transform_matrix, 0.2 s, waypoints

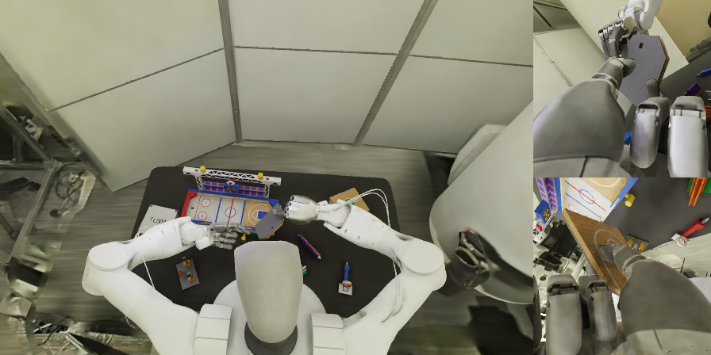R 441 -17 247, 28 62 -74, -23 -70 -67, 6, tips -44 -83 192, -41 -95 192, -28 -73 99, -8 -77 94, 10 -84 84. L 375 104 222, -14 -91 38, 2 -39 -92, 26, tips -50 75 194, -47 109 192, -28 77 99, -7 79 94, 11 85 83. Camera -85 15 1320, 54 2 -84, 7 -100 2
right matrix: 0.932 -0.234 0.277 0.441 -0.359 -0.702 0.615 -0.017 0.051 -0.673 -0.738 0.247; gripper: 0.006; thumb: -0.044 -0.083 0.192; index: -0.041 -0.095 0.192; middle: -0.028 -0.073 0.099; ring: -0.008 -0.077 0.094; little: 0.010 -0.084 0.084
left matrix: -0.990 0.016 -0.141 0.375 0.124 -0.387 -0.914 0.104 -0.069 -0.922 0.381 0.222; gripper: 0.026; thumb: -0.050 0.075 0.194; index: -0.047 0.109 0.192; middle: -0.028 0.077 0.099; ring: -0.007 0.079 0.094; little: 0.011 0.085 0.083

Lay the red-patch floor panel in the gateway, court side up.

right matrix: 0.932 -0.233 0.277 0.441 -0.358 -0.702 0.615 -0.017 0.051 -0.673 -0.738 0.247; gripper: 0.000; thumb: -0.044 -0.083 0.191; index: -0.041 -0.094 0.191
left matrix: -0.835 0.430 -0.343 0.393 0.333 -0.099 -0.937 0.135 -0.437 -0.897 -0.060 0.212; gripper: 0.029; thumb: -0.049 0.075 0.194; index: -0.047 0.108 0.191
